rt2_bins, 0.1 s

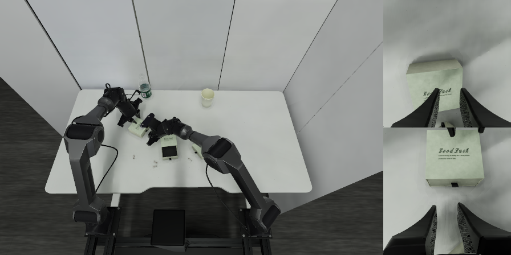R 387 154 37, 26 52 -81, 89 -46 -2, 25. L 455 235 70, 12 -18 -98, 84 -51 19, 25. Camera -118 -26 941, 52 -2 -85, 1 -100 3

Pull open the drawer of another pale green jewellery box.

0 128 128 128 128 128 129 190 128 128 128 128 128 128 191
